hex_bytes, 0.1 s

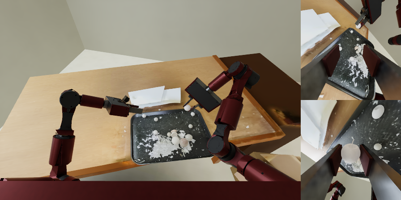R 197 602 461, -48 88 1, 71 39 -59, 31. L -63 554 411, 86 48 16, 43 -51 -75, 43. Base. Head 0 50. Camera 718, 0 76 65, 100 0 0

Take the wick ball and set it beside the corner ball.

89583C83D74088285DBAB7C87996F880A8047F88D2800800800800800
